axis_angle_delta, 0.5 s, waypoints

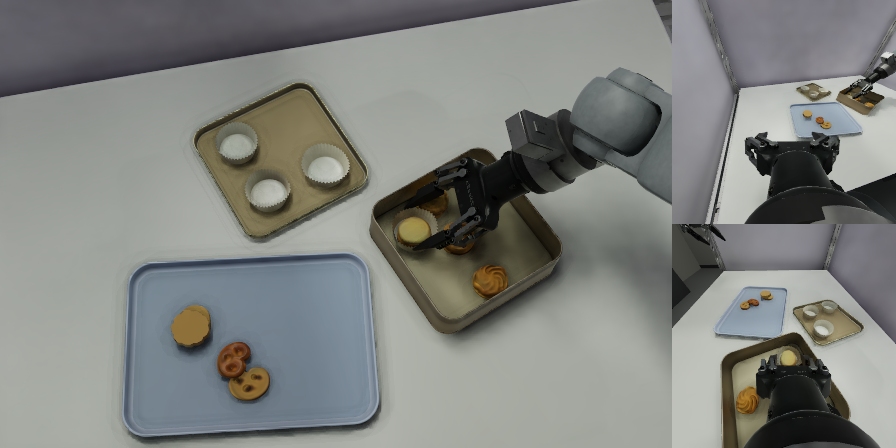R 551 -107 31, 4 69 -72, 100 -6 0, 56. L 296 346 164, 78 -20 -60, -25 -97 1, 102. Camera 142 79 1005, 40 -8 -91, -20 -98 0

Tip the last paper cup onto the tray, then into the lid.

right position: 0.0 -0.6 5.2; rotation: -0.04 1.00 -0.05 0.5; gripper: 5.3
